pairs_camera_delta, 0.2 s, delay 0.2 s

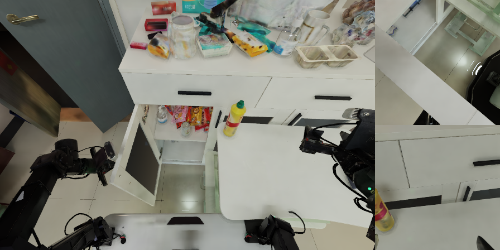R 361 19 402, 20 -51 83, 98 19 -12, 87. L -299 167 643, 49 18 85, 55 70 -46, 0. Camera 993, 0 -55 -83

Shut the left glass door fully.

R: position x=+0 y=+0 z=+0 rotation rx=-0.1 ry=-0.1 rz=+0.0 grip=+1 | L: position x=+61 y=-1 z=+0 rotation rx=+2.4 ry=+0.6 rz=-7.6
